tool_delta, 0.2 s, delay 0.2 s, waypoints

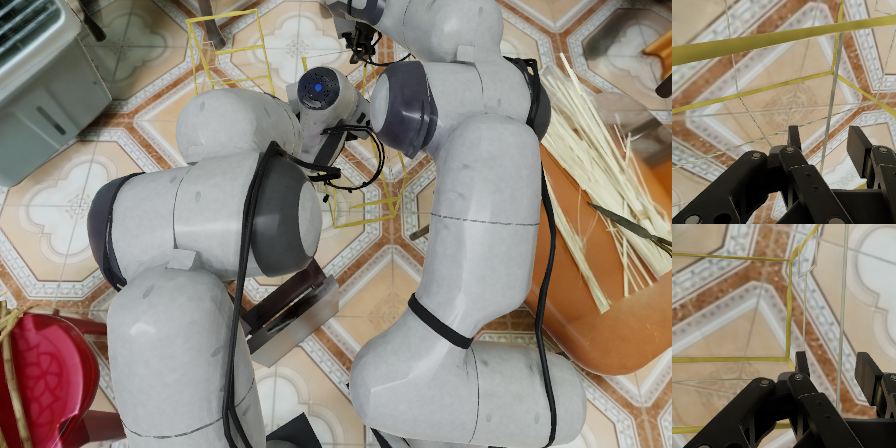R 41 837 799, -26 96 9, -22 -15 96, 39. L 38 839 617, 19 86 48, -18 -45 87, 39. Camera 1058, 0 93 37, 100 0 0

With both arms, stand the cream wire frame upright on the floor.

R499505506500498502500 L498500499500501499501
